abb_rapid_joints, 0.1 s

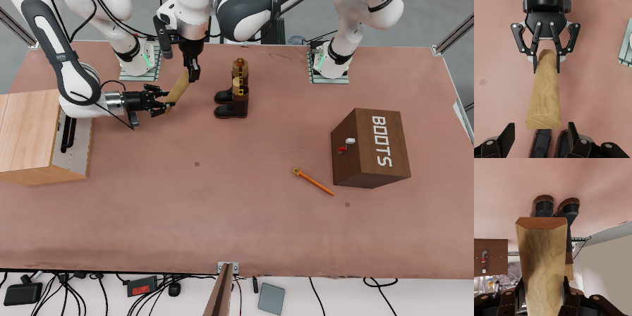R joints -11 6 18 -143 67 101 36, 339 -244 215, -34 88 -34, -94 -33 8, 46. L joints -35 28 -36 -81 12 118 0, 317 -144 341, 0 -25 -97, -94 -33 8, 65. Camera 836 32 936, -32 -1 -95, -2 100 0
T_ROB_R: MoveAbsJ [-10.8,5.8,17.9,-143.0,66.9,101.4,35.5], vmax, fine, tool0;
T_ROB_R: g_MoveTo 45.7;
T_ROB_L: MoveAbsJ [-34.7,28.4,-35.9,-81.4,12.0,117.9,0.1], vmax, fine, tool0;
T_ROB_L: g_MoveTo 65.4;

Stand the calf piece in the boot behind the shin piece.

T_ROB_R: g_MoveTo 6.2;
T_ROB_L: MoveAbsJ [-35.0,29.5,-35.6,-82.1,12.6,120.8,-0.3], vmax, fine, tool0;
T_ROB_L: g_MoveTo 65.0;
